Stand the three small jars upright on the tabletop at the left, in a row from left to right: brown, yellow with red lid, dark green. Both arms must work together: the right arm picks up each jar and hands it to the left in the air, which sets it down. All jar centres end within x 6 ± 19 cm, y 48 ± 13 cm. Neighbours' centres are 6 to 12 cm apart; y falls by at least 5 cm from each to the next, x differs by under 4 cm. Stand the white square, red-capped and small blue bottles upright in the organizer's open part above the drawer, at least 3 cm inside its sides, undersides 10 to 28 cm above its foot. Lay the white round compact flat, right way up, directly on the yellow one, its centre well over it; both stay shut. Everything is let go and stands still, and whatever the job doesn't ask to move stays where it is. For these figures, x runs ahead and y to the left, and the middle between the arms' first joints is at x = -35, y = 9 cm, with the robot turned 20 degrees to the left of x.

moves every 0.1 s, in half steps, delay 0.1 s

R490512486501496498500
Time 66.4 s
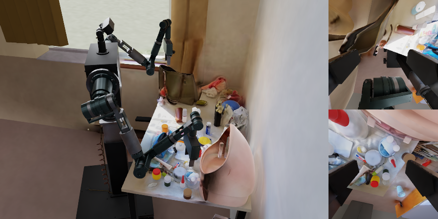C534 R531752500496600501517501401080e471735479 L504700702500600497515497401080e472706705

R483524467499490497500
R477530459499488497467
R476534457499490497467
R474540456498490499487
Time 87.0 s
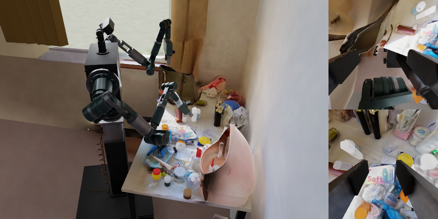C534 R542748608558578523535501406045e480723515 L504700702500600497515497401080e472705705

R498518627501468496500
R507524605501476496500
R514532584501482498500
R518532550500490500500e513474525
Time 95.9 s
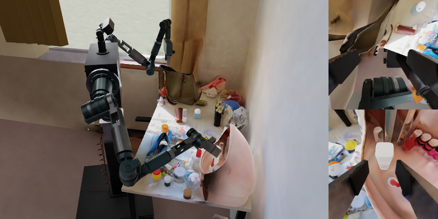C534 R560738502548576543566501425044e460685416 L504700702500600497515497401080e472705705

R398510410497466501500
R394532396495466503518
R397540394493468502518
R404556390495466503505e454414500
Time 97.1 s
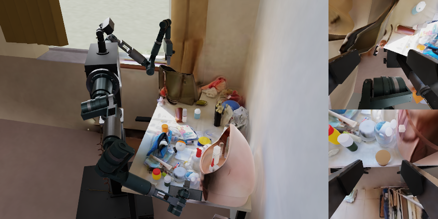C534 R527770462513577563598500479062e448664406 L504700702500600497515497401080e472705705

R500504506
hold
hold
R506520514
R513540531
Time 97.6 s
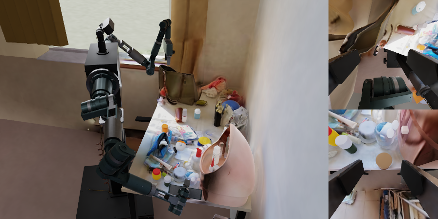C534 R527772464513576563598501479062e449668407 L504700702500600497515497401080e472705705

R511542539
R508538534
R506530527
R505524525
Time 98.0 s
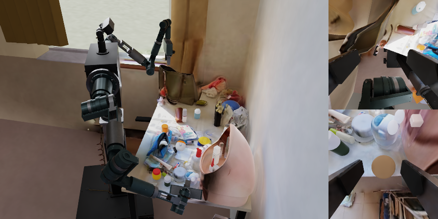C534 R528781471513576563598501479062e451677409 L504700702500600497515497401080e472705705

R504514514502500501495
R501504504502500501495
R500500500500500500492
R500500500500500500492
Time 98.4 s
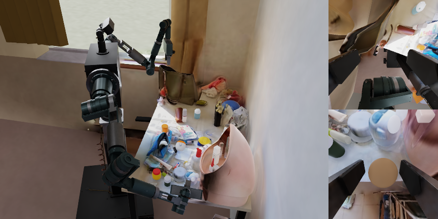C534 R529783473513576564598501479055e451679409 L504700702500600497515497401080e472705705

R500500500500500500492
R500500500500500500492
R500500500500500500492
R500500500500500500492
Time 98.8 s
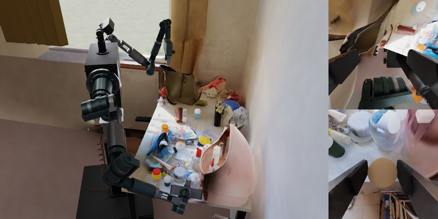C534 R529783473513576564598501479044e451679409 L504700702500600497515497401080e472705705

R500500500500500500492
R500500500500500500495
R500500500500500500495
R500500500500500500506
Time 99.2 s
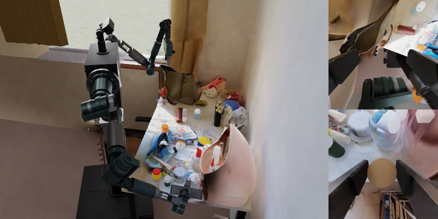C534 R529783473513576564598501479043e451679409 L504700702500600497515497401080e472705705

hold
hold
hold
R500474500 L512510476501508496500
R500446500 L526518451500516492500
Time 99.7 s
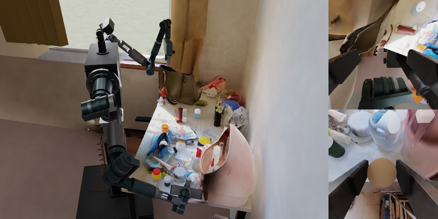C534 R529781472513576563598501479043e451677409 L505701700501600498513498401080e471706704

R482434517500498500500 L540530420502526488500
R463432537498496499500 L550540400501532484500
R455438572498490499500 L552546388500536481500
R454446599500484500500 L551548384500538479500
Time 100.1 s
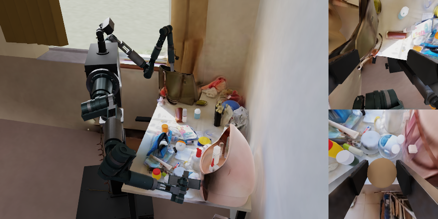C534 R524767481511577563598501482043e450669407 L516708680513599496491497400080e470711701

R467458620503480499500 L548550381496540478500
R482468626501478498500 L543554382495540477500
R488470632503476499500 L537556382493540477486
R494470634503476499500 L531558380491540476486
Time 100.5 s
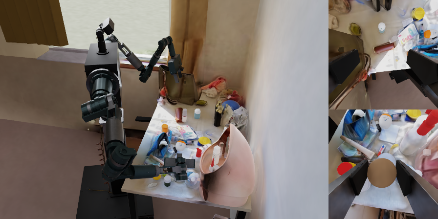C534 R517760506500577564600502498043e455676411 L526719654529595486461498408072e465717699

R493472636503476499500 L523562379487542473494
R493472638503476499500 L515564379484542472500
R491472637503474499500 L502564385479540473500
R491472637503474499500e573586594 L490564390475540473500
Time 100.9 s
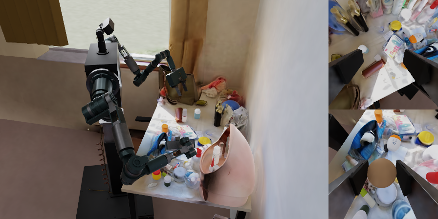C534 R515755534489577563599501517043e468694424 L531731628541583463434499425067e454727698

R489474635503476499500e572578604 L473560397471536472500
R488474632503476499500 L461556404468532473500
R490476614503480499500 L440552410464528474500
R490478598502482501500 L424548414462524475500
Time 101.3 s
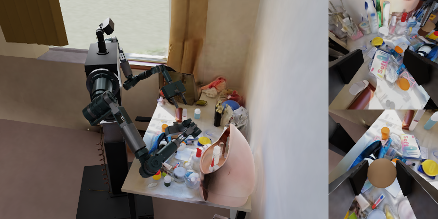C534 R512750560479576561594500533043e482706443 L525740606545560434417501444067e434738701

R491486570502488501500 L416548413458524479500
R494488553502492501500e519518552 L416548415458524479500
R497496524e508514530 L441544421469516486500
R499496510 L466540422479512493500
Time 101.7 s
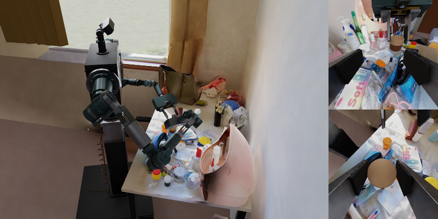C534 R511749570474576559592500539043e487710454 L509750588540532414409500458067e417744703

L494524437489506496500
L511518457
L510504476
L502500492
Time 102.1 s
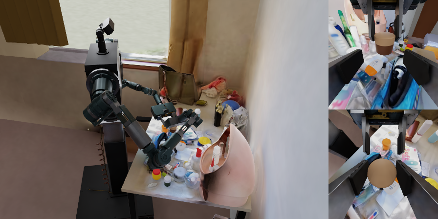C534 R511749570474576559592501539043e488710455 L509753578538526411408499461067e418745700

L500500500
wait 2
L505504478
L511508457
L514508454
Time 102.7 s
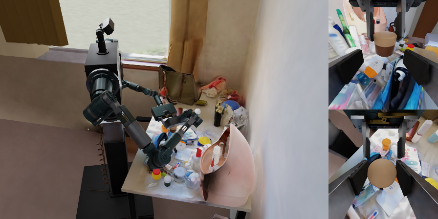C534 R511749570474576559592501539043e488710455 L510754575538527411408499460067e418745697

L514508461
L512508468e504502455
L513506473e500502458
L507502485500500500495
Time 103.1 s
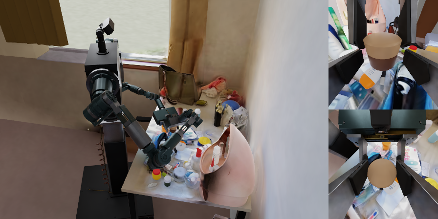C534 R511749570474576559592501539043e488710455 L513756566538526411408500461067e421745689

L501500496500500500495
L500500500500500500492
L500500500500500500492
L500500500500500500492
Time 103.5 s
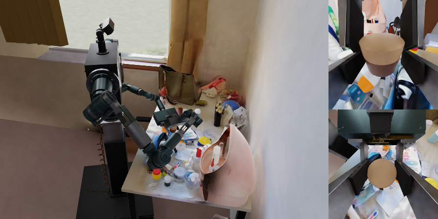C534 R511749570474576559592501539043e488710455 L513756565538526411408500461058e421746687

L500500500500500500492
L500500500500500500492
L500500500500500500492
L500500500500500500492
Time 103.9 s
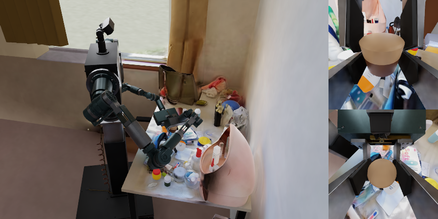C534 R511749570474576559592501539043e488710455 L513756565538526411408500461047e421746687

L500500500500500500492
L500500500500500500492
L500500500500500500495
L500500500500500500495
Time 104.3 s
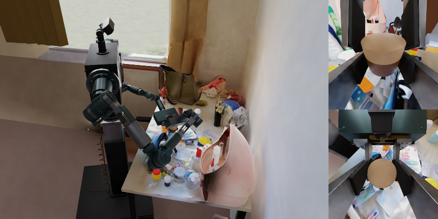C534 R511749570474576559592501539043e488710455 L513756566538526411408500461044e421746687

L500500500500500500506
hold
hold
hold
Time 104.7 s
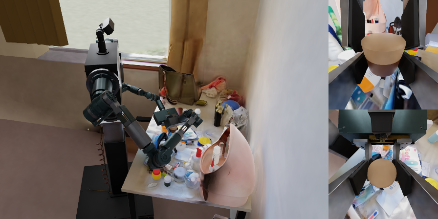C534 R511749570474576559592501539043e488710455 L513756566538526411408500461044e421746687

R498500499500500500517
R498500499500500500517
R500500500500500500506
hold
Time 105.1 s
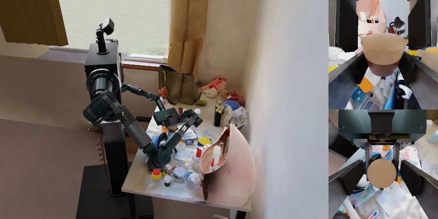C534 R511749570474576559592501539060e488710454 L513756566538526411408500461044e420746688

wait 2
R507480483 L490492526
R512460468 L479486554
R508468440 L477496593500486500500
R495484421503502499500 L481506622500470500500e373512532
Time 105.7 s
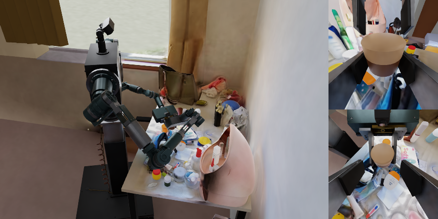C534 R512744565474576560592501539060e487707451 L510754574540526412409501459044e415746692

R482510396504504501500 L480522636499460502500e342506509
R469530377505504504500 L486530640499454502500
R463542369505506504509e399474393 L486538640499452502500
R463544371505506504509e399460401 L486542638499452502500
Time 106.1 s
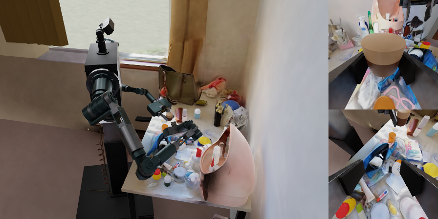C534 R508746544474573563593500537063e474701432 L508757602564526428425501434044e385746693

R460546372505504504500 L486544638499452504500
R463548371505506504500 L486544638499452504500
R461550370505506506500 L486544638499452502500
R461552370503504505500 L486544638499452502500
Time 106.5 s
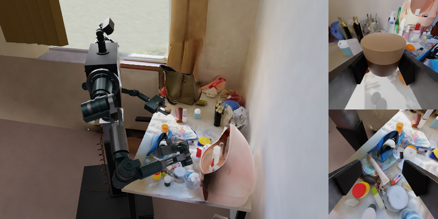C534 R499755515475567570594499534068e455686413 L506766636587526459457500410044e360738680

R464552382503504503500 L486544640499452502500
R464550393503504503500 L486542640499450502500
R465550424503504505500 L488544626501456503500
R471550453 L490544612500462500500
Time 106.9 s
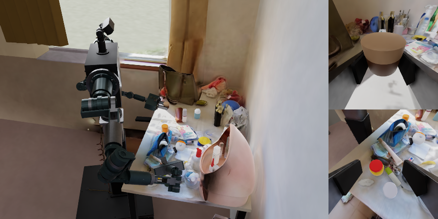C534 R493765494477565572595500531068e448674407 L504775664596526491491500400044e352732667

R480540490 L495546578500474500500
R486530519 L496550547499484502500
R492516518 L499542523500492500500
R498504506 L500538506
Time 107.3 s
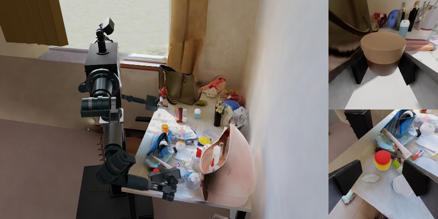C534 R490772495476564573595500531068e447675407 L502785677596526505505500400044e354731661

L502522501
L502506501e504500493
Le503498490
hold
